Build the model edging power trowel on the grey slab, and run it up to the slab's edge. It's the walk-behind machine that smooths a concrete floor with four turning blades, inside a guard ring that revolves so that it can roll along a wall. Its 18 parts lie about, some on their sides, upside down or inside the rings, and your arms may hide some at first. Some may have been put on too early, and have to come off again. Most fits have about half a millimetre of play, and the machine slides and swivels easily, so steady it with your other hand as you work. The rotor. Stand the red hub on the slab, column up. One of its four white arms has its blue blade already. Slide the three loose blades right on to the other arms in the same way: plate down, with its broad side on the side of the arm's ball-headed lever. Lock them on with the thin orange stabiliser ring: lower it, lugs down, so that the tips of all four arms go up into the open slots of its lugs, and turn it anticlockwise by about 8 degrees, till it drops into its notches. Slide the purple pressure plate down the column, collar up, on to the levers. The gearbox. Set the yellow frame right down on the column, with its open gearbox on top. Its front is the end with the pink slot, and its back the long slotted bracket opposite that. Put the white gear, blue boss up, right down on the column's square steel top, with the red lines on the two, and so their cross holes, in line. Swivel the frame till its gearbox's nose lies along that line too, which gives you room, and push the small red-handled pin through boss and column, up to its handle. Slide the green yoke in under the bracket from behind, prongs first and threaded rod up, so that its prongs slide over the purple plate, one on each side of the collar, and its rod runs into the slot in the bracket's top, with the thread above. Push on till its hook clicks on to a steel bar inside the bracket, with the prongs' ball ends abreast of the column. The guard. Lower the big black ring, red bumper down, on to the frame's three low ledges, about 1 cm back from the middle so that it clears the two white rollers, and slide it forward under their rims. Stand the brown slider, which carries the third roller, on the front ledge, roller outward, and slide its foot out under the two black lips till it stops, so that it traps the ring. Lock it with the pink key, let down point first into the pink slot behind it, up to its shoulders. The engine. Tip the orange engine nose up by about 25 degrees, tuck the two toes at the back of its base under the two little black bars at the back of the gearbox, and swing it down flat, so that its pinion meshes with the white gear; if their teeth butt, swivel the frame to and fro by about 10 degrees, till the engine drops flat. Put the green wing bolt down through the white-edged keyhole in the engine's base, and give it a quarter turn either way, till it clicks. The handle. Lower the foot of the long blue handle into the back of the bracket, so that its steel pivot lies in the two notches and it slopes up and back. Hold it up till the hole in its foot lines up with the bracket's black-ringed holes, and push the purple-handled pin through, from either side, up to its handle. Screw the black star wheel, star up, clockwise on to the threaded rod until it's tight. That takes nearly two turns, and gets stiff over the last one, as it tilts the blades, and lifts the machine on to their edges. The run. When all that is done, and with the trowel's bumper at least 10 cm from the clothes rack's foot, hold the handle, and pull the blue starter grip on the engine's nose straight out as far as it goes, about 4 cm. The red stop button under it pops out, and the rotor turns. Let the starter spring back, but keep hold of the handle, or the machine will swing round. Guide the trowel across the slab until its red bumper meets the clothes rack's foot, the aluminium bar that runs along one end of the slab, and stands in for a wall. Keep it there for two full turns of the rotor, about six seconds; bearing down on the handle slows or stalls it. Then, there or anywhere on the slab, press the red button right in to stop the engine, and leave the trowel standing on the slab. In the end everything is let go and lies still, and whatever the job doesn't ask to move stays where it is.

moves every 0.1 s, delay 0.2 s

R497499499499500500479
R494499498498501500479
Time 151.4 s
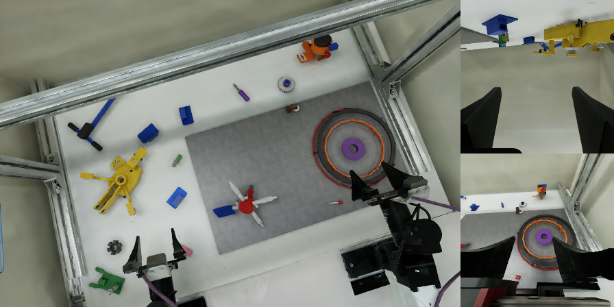C579 R591704282473508596596507526087 L451710240476514596403491477086

R488497496495502500485
R485493495493504501500
R484487495492508502500
R486481496492513502500
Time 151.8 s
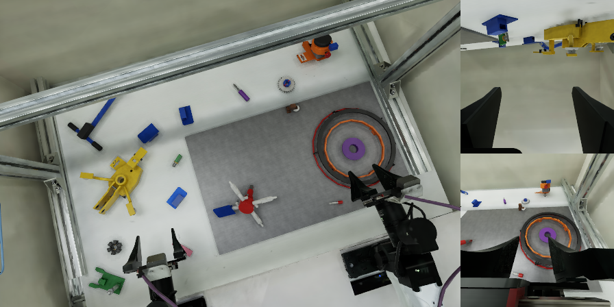C579 R586706281469514594595507530066 L451710240476514596403491477086

R483481496491516503500
R482482496489519503500
R480483496487522504500
R477483495487523504500
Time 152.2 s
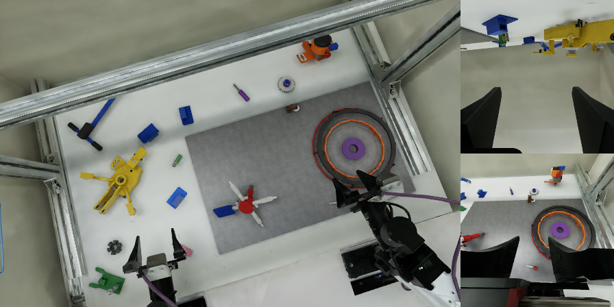C579 R575706276468527591595508531066 L451710240476514596403491477086

R487485498491521505500
R485488496491520505500
R483492494489519504500
R481489494490516504500
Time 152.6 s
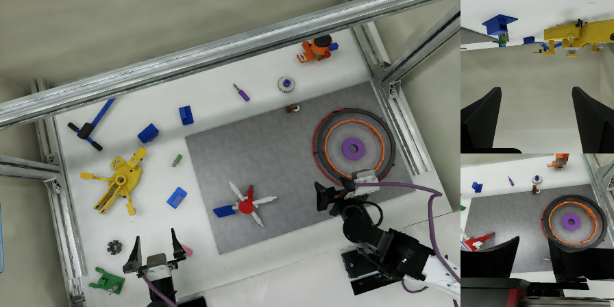C579 R564705273479544587598509519066 L451710240476514596403491477086

R473493491488514503500
R476500489486514501500
R476496489488514502500
R471497487487513502500
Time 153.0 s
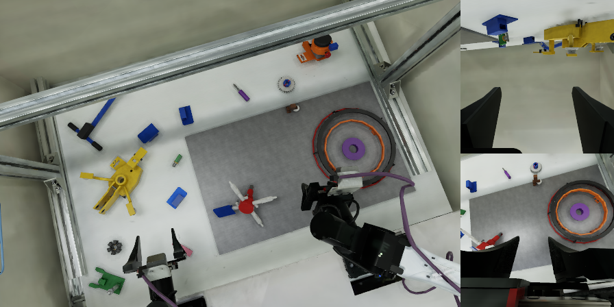C579 R555705271488555582599512507066 L451710240476514596403491477086

R471502484485512501500
R473503484484511500500
R471505483483511500500
R471506482482511499500
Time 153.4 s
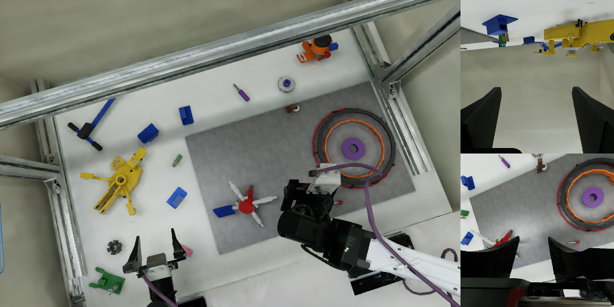C579 R543706268495566575599513495066 L451710240476514596403491477086

R472506482483510499500
R471508480482509499500
R472509479482509498500
R474508480483509498500
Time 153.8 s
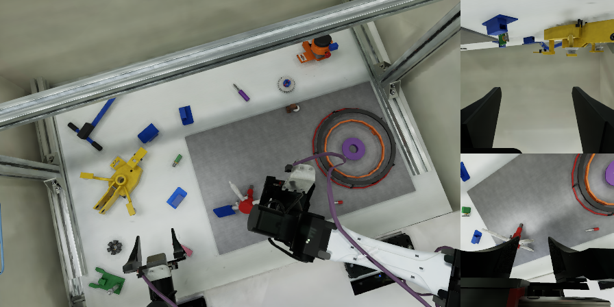C579 R530709265500578563598512484066 L451710240476514596403491477086

R476508481484508498500
R483507482486507497500
R487504483488506497500
R490502486490505497500
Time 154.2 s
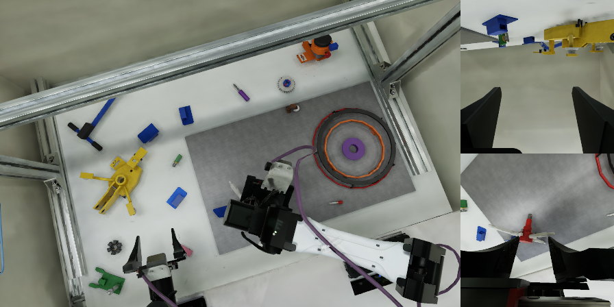C579 R519713261504587550597510476066 L451710240476514596403491477086

R494501487491505497500
R499499490494504496500
R501498491495503496500
R501498493496503496500
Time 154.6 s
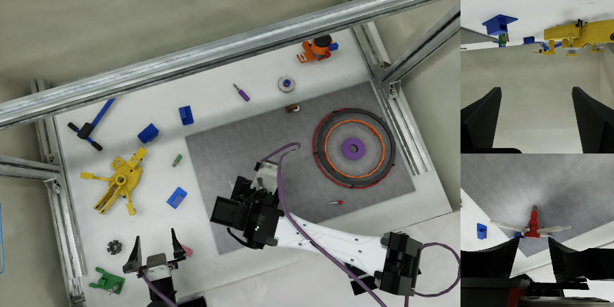C579 R513716259505591540595507471066 L451710240476514596403491477086

R500498493496502497500
R499499493496502497500
R500499493496502497500
R501497494497502497500
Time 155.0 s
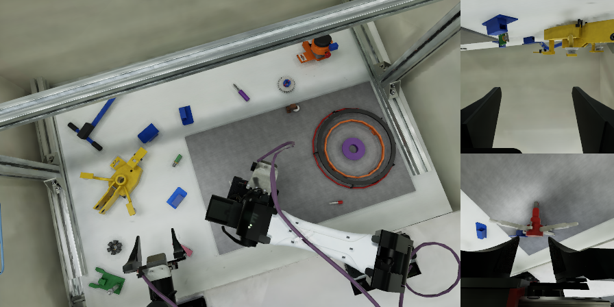C579 R511717257507593536595506469066 L451710240476514596403491477086

R504496495498502497500
R506494496499502497500
R507494497500501496500
R507494497500501496500
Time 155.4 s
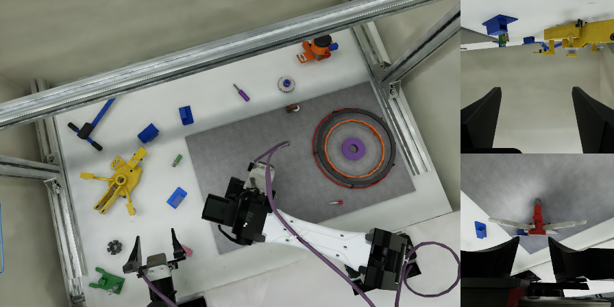C579 R509718257507594533595505468066 L451710240476514596403491477086

R506494497500501497500
R506495498500501497500
R506497498
R504498500
